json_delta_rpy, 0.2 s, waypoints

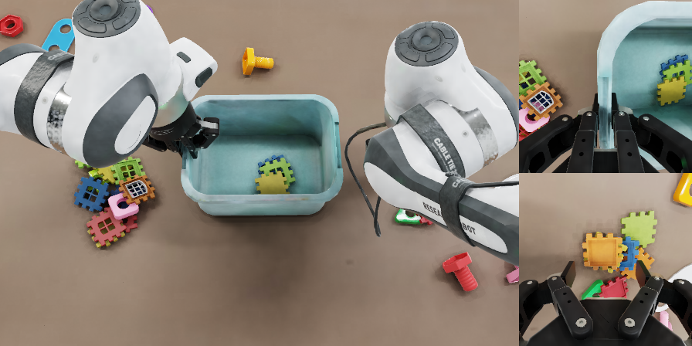R 514 -244 49, 0 -21 -98, 20 -96 21, 78. L 489 130 101, 1 -12 -99, 7 -99 12, 14. Camera 150 0 856, 38 2 -93, 6 -100 1

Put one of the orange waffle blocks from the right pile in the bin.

{"right": {"position": {"x": 14.4, "y": 2.7, "z": -16.9}, "rotation": {"roll": -0.6, "pitch": -2.0, "yaw": 0.0}, "grip": 0.88}, "left": {"position": {"x": 0.1, "y": -0.1, "z": 0.1}, "grip": 0.00}}
